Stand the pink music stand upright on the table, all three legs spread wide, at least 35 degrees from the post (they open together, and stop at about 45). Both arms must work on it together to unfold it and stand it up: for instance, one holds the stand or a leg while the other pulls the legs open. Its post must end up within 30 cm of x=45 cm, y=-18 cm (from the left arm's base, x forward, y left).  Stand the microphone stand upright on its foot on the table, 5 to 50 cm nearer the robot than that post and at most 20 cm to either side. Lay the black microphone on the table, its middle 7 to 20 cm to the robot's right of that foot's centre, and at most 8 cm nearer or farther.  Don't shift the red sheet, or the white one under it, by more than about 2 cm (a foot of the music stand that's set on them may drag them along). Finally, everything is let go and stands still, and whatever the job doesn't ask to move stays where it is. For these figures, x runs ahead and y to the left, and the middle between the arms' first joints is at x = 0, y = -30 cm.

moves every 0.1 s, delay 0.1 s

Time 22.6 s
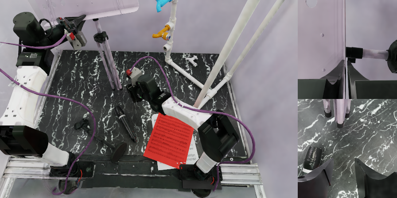C560 R481684372442548566575498566036 L445600397580493560523595480003

R463470540517498514500 L499465497531509512498
R466470536516498513500 L498470501528506510498
R470469532515498512500 L497474504525504509498
R477468525513499511500 L496478508522501508498
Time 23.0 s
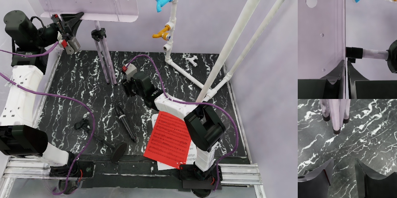C560 R473686381439539569574498567036 L446595392586491550516598490003

R480469521512499510500 L495480512520499506498
R482470519511499509500 L494483515518497505498
R482472518511499508500 L493485517517496504498
R483474517510499507500 L492486518516496503498
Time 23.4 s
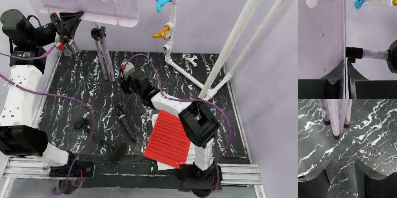C560 R470685384437533570574498567036 L446594390588491546513599494003

R485475515509499507500 L492487519515495503498
R485475515509499507500 L492487517514495503498
R485475514509499507500 L493488512512495502498
R486475513509499507500 L495488505510496501498
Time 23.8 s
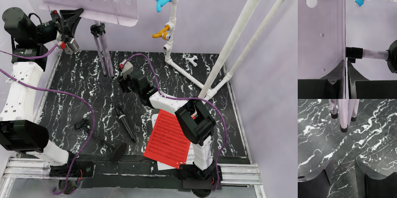C560 R468686387437531571574498567036 L445594395588490547511599500003

R488474511508499506500 L497486500508497500498
R489473509508499506500 L499485497508498500498
R490471508508499506500 L501485496508499500498
R491472508508499505500 L501486495508500500498
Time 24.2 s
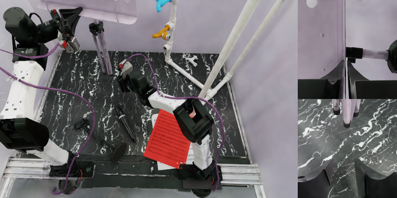C560 R467687388437530571574498567036 L444594397586490549511599501003

R491473507507499505500 L502486494508500500498
R491474507507499505500 L502486494508501501498
R492476506507499504500 L502487494507501501498
R495484503505499503500 L502487494507501501498
